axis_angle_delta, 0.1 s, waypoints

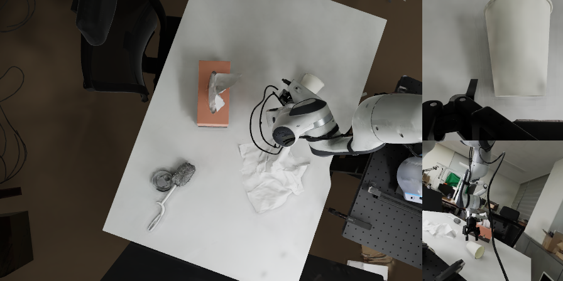R 486 -108 65, -14 -59 -79, -97 23 0, 88. Camera 708 237 1269, 2 -5 -100, -91 -41 0

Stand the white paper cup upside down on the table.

position: -0.3 -0.7 0.0; rotation: -0.29 0.93 -0.21 0.4; gripper: 8.8
